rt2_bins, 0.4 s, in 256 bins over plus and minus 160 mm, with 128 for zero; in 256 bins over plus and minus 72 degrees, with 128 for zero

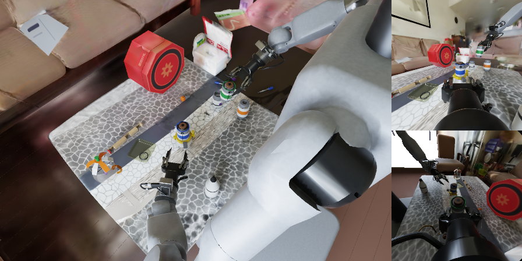R 400 -256 183, 30 71 -63, 95 -29 13, 56. L 414 68 94, 49 -85 -20, -87 -50 0, 58. Camera 28 449 992, 36 -46 -82, -79 -62 0

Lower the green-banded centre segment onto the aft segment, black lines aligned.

0 136 212 145 126 128 158 212 128 128 128 128 128 128 87
